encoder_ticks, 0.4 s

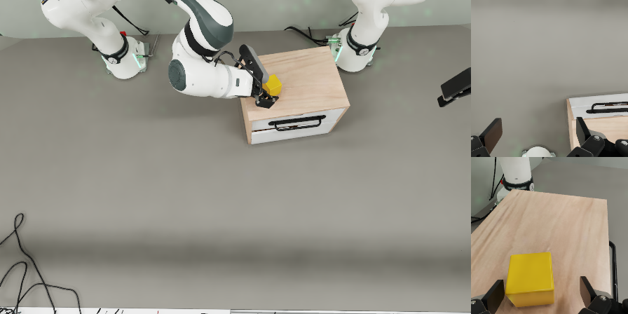R joints 35 21 21 -108 60 138 -104, 313 123 243, -32 70 -64, 91 42 0, 88. L joints -1 0 -4 -86 1 82 -9, 525 478 486, -8 2 -100, 5 -100 -3, 89. Camera 797 34 930, -34 -4 -94, 0 100 -4
2441,2290,2289,817,2732,3624,863,88,2037,2048,1998,1068,2059,2976,1950,89

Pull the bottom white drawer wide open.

2398,2390,2202,1044,2632,3375,1245,57,2037,2048,1998,1068,2059,2976,1950,88
